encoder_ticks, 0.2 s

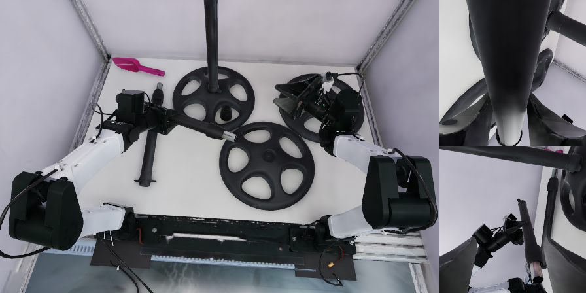R joints 2 89 42 47 -46 81, 385 -146 238, 67 75 0, 13 -12 -98, 75. L joints -9 75 43 -11 11 -85, 345 186 140, 69 -31 -66, 63 -19 75, 37. Camera -107 9 825, 46 2 -89, 6 -100 0
2075,3057,2523,2584,1526,2965,75,1943,2896,2539,1919,2175,1084,37

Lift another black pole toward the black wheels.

2060,3098,2560,2657,1434,2952,76,1857,2869,2514,2073,2039,981,0
